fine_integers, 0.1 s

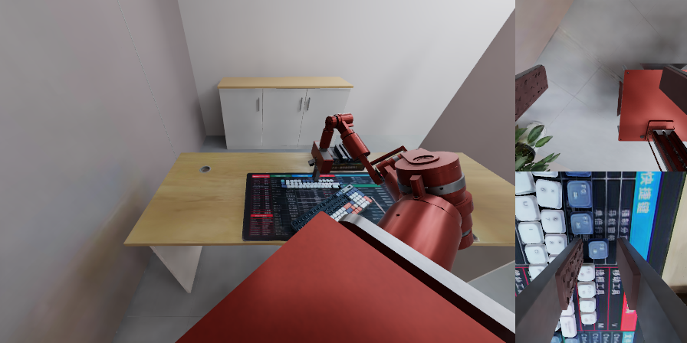R 417 -699 24, 0 -1 -100, 77 -64 0, 27. L 445 412 78, -2 0 -100, 0 -100 0, 94. Base. Head -40 40. Camera 93 -36 631, 59 -49 -64, -65 -76 0
41675,-69947,2419,28368,13362,-16,2680,44526,41182,7782,31373,-8,-264,9400,0,0,0,-6964,6974

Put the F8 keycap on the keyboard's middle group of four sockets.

41582,-70030,2035,28352,13348,-27,2652,44526,41169,7775,31356,-13,-236,9400,0,0,-2,-6950,6961
